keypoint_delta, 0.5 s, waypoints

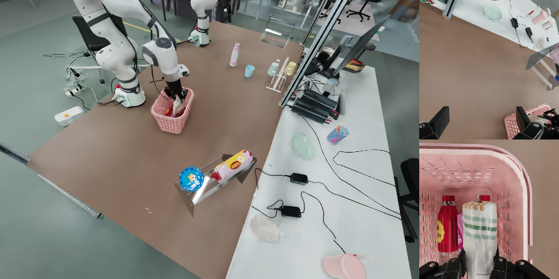R -133 710 765, 11 99 7, 97 -9 -21, 35. L 151 426 1225, 20 73 -66, -36 -57 -74, 88. Camera 884, 6 82 57, 100 -8 0

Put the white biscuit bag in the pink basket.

R505550499535497493467503507 L500500500502503503498498497
